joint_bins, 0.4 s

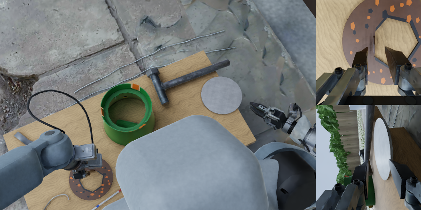R joints -94 44 24 56 104 -31 -65, 283 -452 186, 87 47 -17, -15 -8 -99, 30. L joints -11 -39 86 -107 -12 33 42, 319 157 186, -3 -13 -99, -95 32 -1, 23. Camera -29 67 1481, 33 -16 -93, -43 -90 0

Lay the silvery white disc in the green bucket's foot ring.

129 121 113 128 141 135 126 76 125 133 126 122 125 130 129 65
